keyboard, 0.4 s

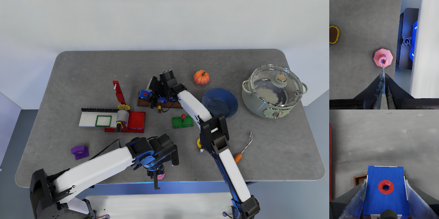R -94 868 545, -75 62 23, 29 -1 96, 46. L -23 775 163, 17 99 2, 11 0 -99, 3. Camera 914, 0 88 47, 100 0 0

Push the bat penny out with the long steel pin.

R> d2 f9 x45 L> f13 j1 x3
